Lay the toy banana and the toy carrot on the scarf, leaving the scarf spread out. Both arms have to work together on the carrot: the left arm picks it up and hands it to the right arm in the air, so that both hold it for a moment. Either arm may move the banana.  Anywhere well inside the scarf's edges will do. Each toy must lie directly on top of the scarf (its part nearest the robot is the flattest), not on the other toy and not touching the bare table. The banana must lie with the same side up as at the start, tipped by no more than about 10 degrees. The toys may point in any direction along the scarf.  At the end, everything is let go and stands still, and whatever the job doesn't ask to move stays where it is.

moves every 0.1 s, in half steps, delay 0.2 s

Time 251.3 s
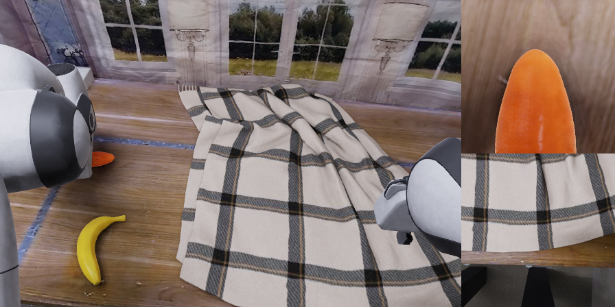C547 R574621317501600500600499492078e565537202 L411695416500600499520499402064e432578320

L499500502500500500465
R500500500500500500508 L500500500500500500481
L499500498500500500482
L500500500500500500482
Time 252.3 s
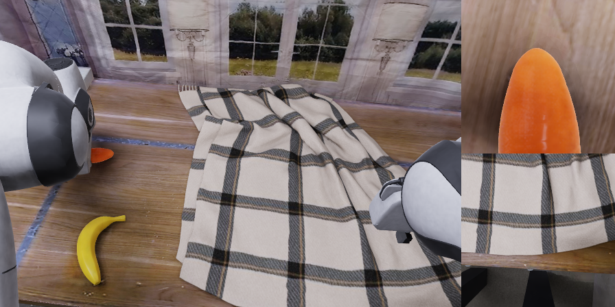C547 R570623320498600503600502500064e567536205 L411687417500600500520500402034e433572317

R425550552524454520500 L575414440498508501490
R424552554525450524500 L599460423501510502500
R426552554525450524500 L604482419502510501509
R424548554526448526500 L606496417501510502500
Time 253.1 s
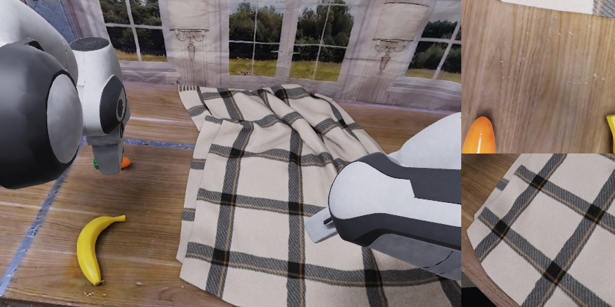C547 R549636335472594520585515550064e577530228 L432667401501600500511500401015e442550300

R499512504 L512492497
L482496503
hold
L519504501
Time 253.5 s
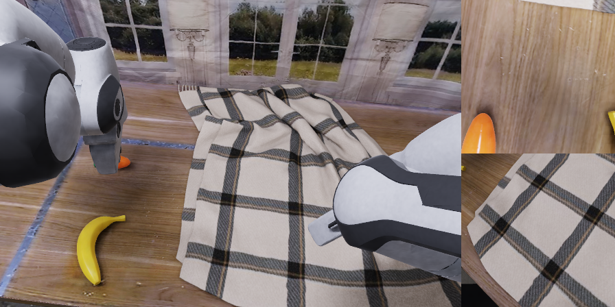C547 R547637335469593521584516553064e577531226 L435668398501600499510499401015e442550301

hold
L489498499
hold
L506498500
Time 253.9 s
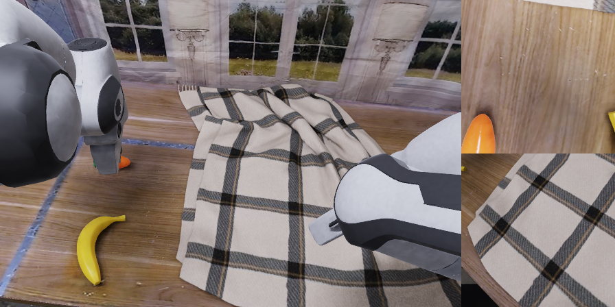C547 R547637335469593521583516553064e577531226 L436668398501600499510499401015e442551301

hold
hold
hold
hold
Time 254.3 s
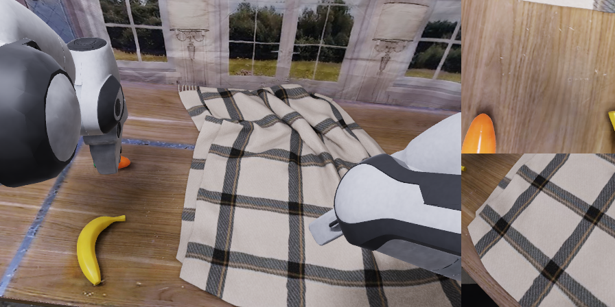C547 R547637335469593521583516553064e577531226 L437668398501600499510499401015e442550301

hold
L490506509500502500540
L477510521500504500540
L449522547501506502538
L431532565501508502516
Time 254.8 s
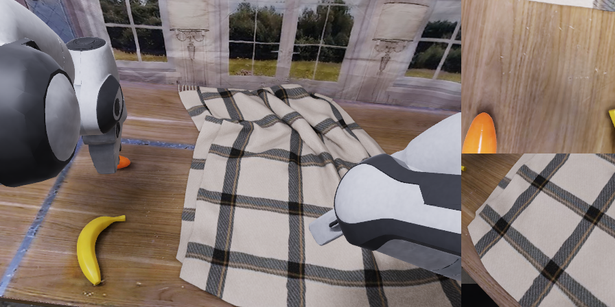C547 R547637335469593521583516553064e577531226 L435669400501600500509499400050e440553303

L431532567501510502506
L441528556500510500500
L465514537500508500500
L478510525
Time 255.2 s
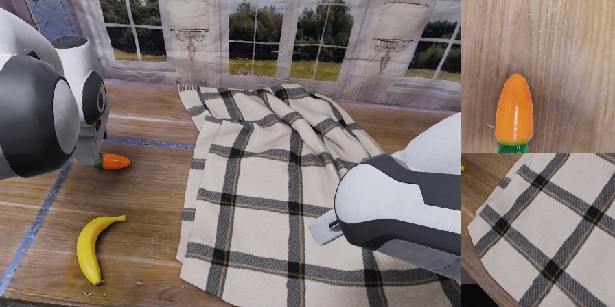C547 R547637335469593521583516553064e577531226 L422675411499600500502500400064e436561310

L493506512
L500504506
hold
hold
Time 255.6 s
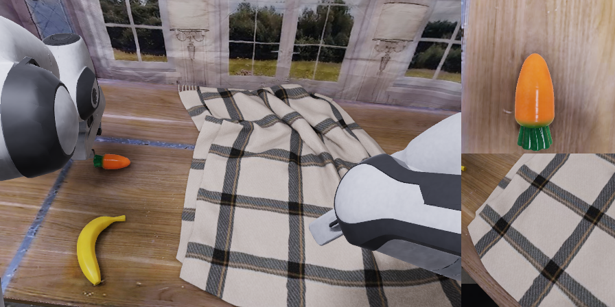C547 R547637335469593521583516553064e577531226 L419676414500600500500500400064e434565313

hold
L503516503
L509532504
L512560505
L512576507
L506570507
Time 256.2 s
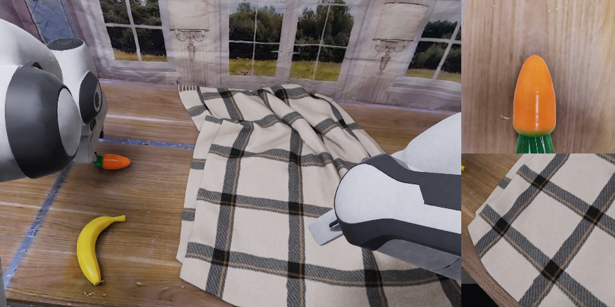C547 R547637335469593521583516553064e577531226 L421682415500600500500500400064e434568315

L504556505
L499530502
L501518502
L501508502
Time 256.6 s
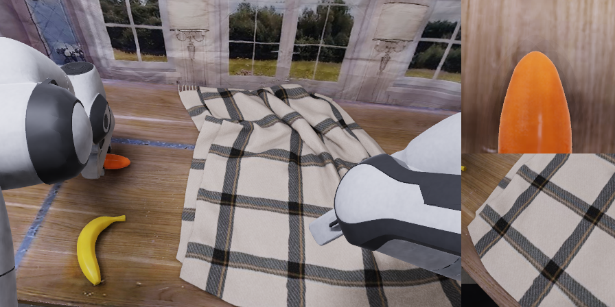C547 R547637335469593521583516553064e577531226 L421694415500600500500500400064e434575319

hold
hold
hold
L500500500500500500460
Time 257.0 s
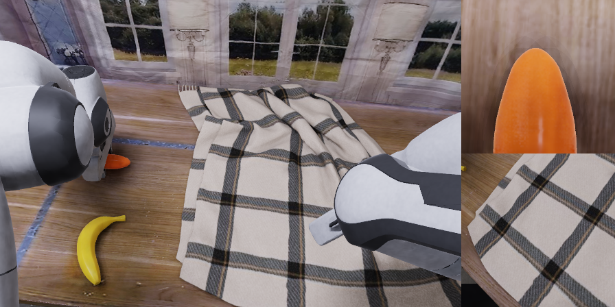C547 R547637335469593521583516553064e577531226 L421695415500600500500500400064e434576319

L500500500500500500460
L500500500500500500464
L500500500500500500481
L500500500500500500481
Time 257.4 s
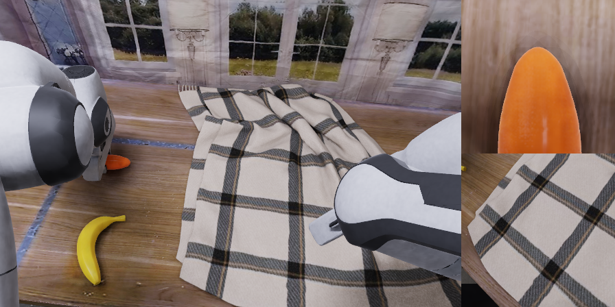C547 R547637335469593521583516553064e577531226 L421695415500600500500500400035e434576319

L500500500500500500481
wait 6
R497504503500498500500 L500482500
R491506505502496501500 L500464500
R481514514505488505500 L507422494
R474518520508484508500 L513396486
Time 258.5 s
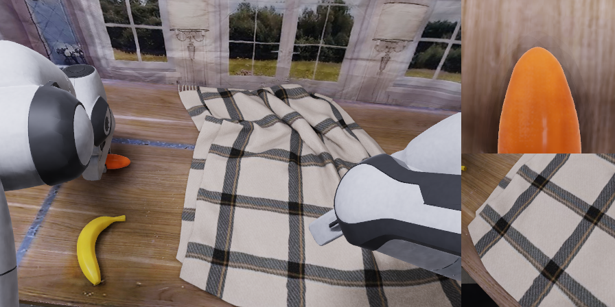C547 R547638335469593520583516554064e577531228 L421692416500600500500500400035e434573317

R464528529511478511500 L537394463
R457530533514472515500 L559408444500502500490
R450534537516470514500 L585448425500504500490
R453536540516470514500 L592472419500504500490
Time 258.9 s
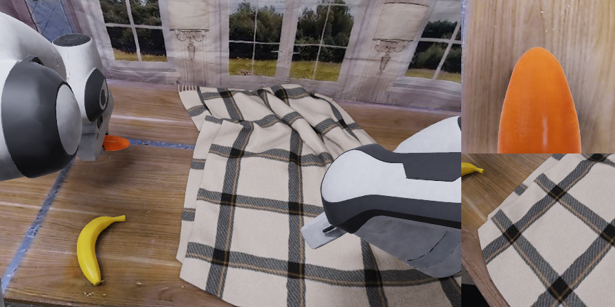C547 R539642340459589521571517568064e576530237 L428671410500600500500500400035e437560309

R450536539516472514500 L593494416500504500490
R450538539514470515500 L594496418
R450536539516470514500 L593494416500504500490
R450536539514470515500 L595494416
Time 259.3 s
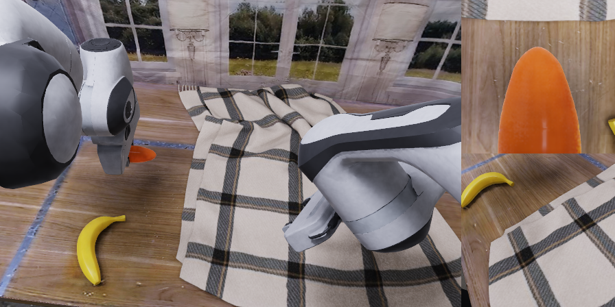C547 R529649347446582520552514584064e567532251 L448668394500600500497500400035e444548298

R456534535516472514500 L593494416500504500490
R459530532516472514500 L594496418
R466526528516472514500 L592494419502504501490
R469524523514472513500 L590494421
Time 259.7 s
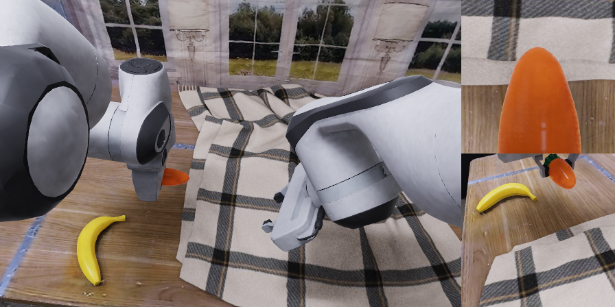C547 R519655353434573515531509595064e555536262 L469667377500600499494499400035e449542289

R476520519511476511500 L576496431500504500490
R480516516509480510500 L561496444
R487510512508488506500 L536498465
R492508508505494503500 L526498474
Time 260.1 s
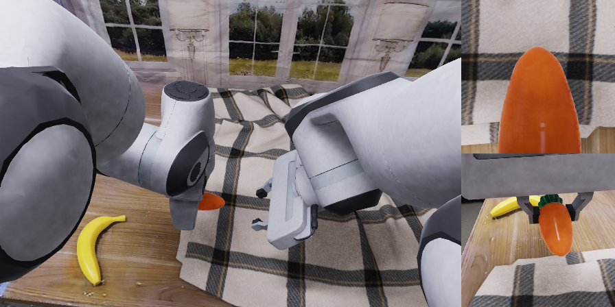C547 R514659357426566507512502599064e549540270 L486666363500600500491499400035e453538282

R497506503 L509498487
R498506501 L501498496
R501504502
R498504501
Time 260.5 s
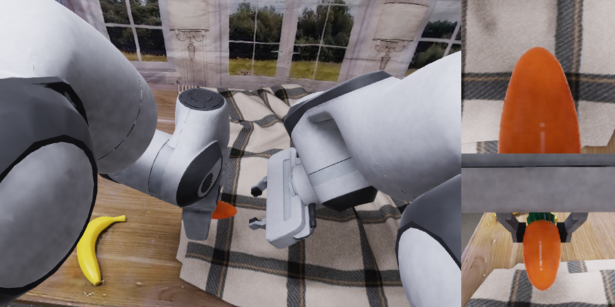C547 R513659358425565506509501600064e548541272 L489666360500600500491500400035e454538280

R498504501
R498504501
hold
hold
hold
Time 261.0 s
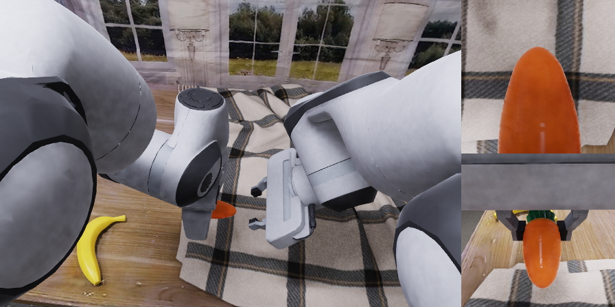C547 R513660358425565506509501600064e548541272 L489666360500600500491500400035e454538280

hold
R488506503
R476510504
R450518506
R436524507
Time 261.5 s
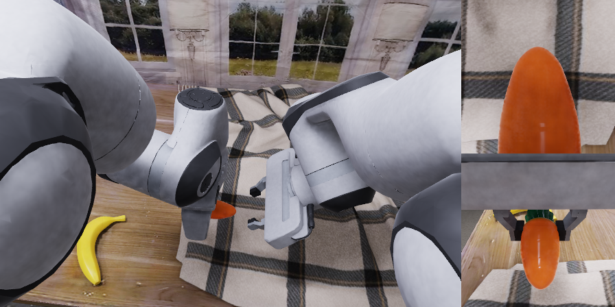C547 R511661358424565507509500600064e546543273 L489666360500600500491500400035e454538280

R436522507
R450520508
R472508506
R483506505
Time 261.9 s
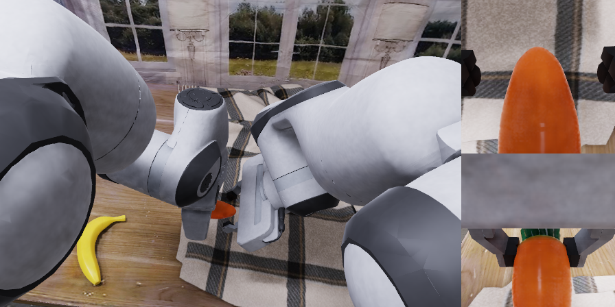C547 R498665359425565506509500600064e541546275 L489666360500600500491500400035e454538280

R492502502
R496500501
hold
hold
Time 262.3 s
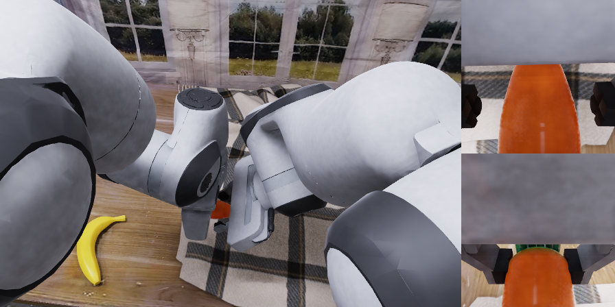C547 R496666360425565507509500600064e539547276 L489666360500600500491500400035e454538280

R500498500500500500460
R500498500500500500460
R500500500500500500465
R502500501500500500484
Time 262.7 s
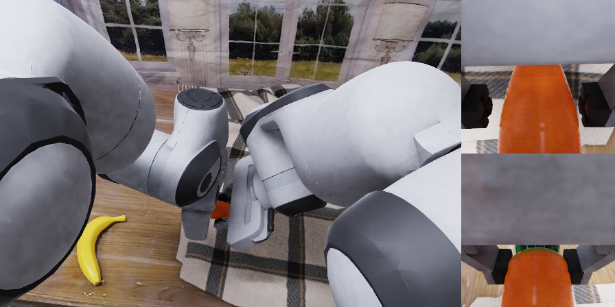C547 R496666360424565506509500600033e539547276 L489666360500600500491500400035e454538280

R502500501500500500484
R502500501500500500484
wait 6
L501500498500502500532
L501500498500502500532
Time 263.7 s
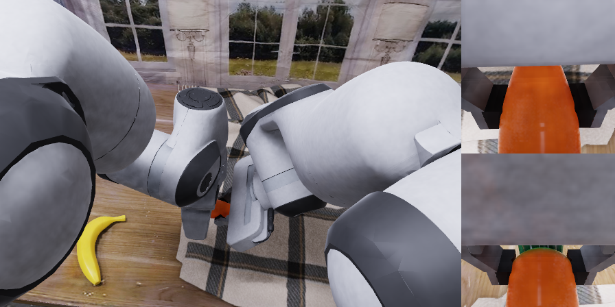C547 R496666360424565506509500600032e539547276 L489666360500600500491500400035e454537280

L501500498500500500528
R497502497 L499496504502498499506
R513504494 L481494505
R533504493 L464492506
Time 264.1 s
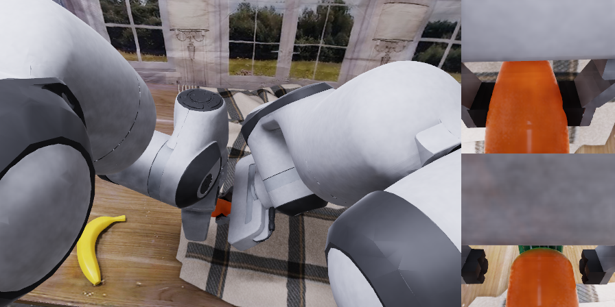C547 R496666360425565507509500600032e540547276 L489666360500600500491500400067e453537279

R574506490 L426490502
R602506484 L404490497
R621510481 L402496490500488500500
R621510481 L417504486500478500500
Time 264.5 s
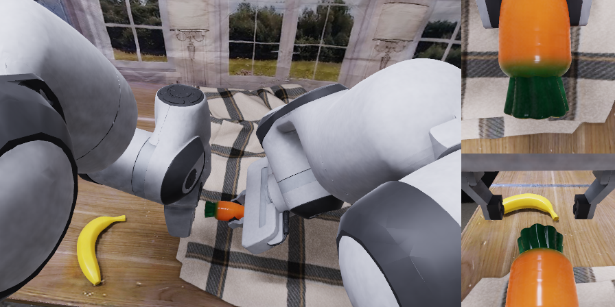C547 R509668358425566507509500600032e543546277 L476664360500600500491500400066e451536277

R617514482 L433512477500458500500
R617516480 L429514474500442500500
R609536480 L426516471502432499500
R598554485 L429518470502426499500
